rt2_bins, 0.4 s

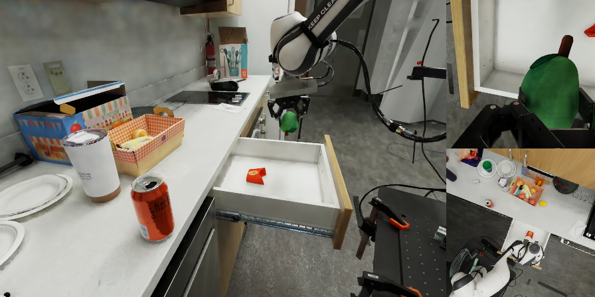R 514 -260 249, -7 -19 -98, 91 39 -15, 59. Camera 294 497 543, 50 -73 -46, -84 -55 -4

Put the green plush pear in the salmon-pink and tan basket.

0 151 150 162 129 124 154 201
